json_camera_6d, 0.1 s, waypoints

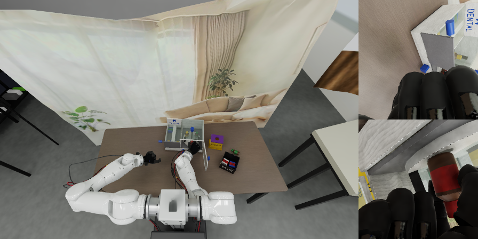R 116 204 1379, -26 -45 85, -96 25 -16, 30, tips -25 -130 198, -4 -164 185, -18 -126 102, 0 -129 94, 5 -127 81. L -218 307 1241, -12 25 96, 94 -28 19, 79, tips -60 108 194, -43 209 195, -16 121 101, -5 122 92, 9 124 83. Camera 1317, -3 -62 -78
{"right": {"position": [0.116, 0.204, 1.379], "rotation": [0.138, 0.856, 0.498, -0.957, 0.246, -0.156], "gripper": 0.030, "thumb": [-0.025, -0.130, 0.198], "index": [-0.004, -0.164, 0.185], "middle": [-0.018, -0.126, 0.102], "ring": [0.000, -0.129, 0.094], "little": [0.005, -0.127, 0.081]}, "left": {"position": [-0.218, 0.307, 1.241], "rotation": [-0.315, -0.927, 0.204, 0.941, -0.278, 0.192], "gripper": 0.079, "thumb": [-0.060, 0.108, 0.194], "index": [-0.043, 0.209, 0.195], "middle": [-0.016, 0.121, 0.101], "ring": [-0.005, 0.122, 0.092], "little": [0.009, 0.124, 0.083]}}

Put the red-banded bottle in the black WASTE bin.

{"right": {"position": [0.115, 0.236, 1.349], "rotation": [0.130, 0.853, 0.506, -0.959, 0.238, -0.155], "gripper": 0.000, "thumb": [-0.025, -0.130, 0.198], "index": [-0.004, -0.164, 0.185], "middle": [-0.018, -0.126, 0.102], "ring": [0.000, -0.129, 0.094], "little": [0.005, -0.127, 0.081]}, "left": {"position": [-0.218, 0.307, 1.240], "rotation": [-0.312, -0.930, 0.194, 0.943, -0.278, 0.186], "gripper": 0.081, "thumb": [-0.060, 0.108, 0.194], "index": [-0.043, 0.209, 0.195], "middle": [-0.016, 0.121, 0.101], "ring": [-0.005, 0.122, 0.092], "little": [0.009, 0.124, 0.083]}}
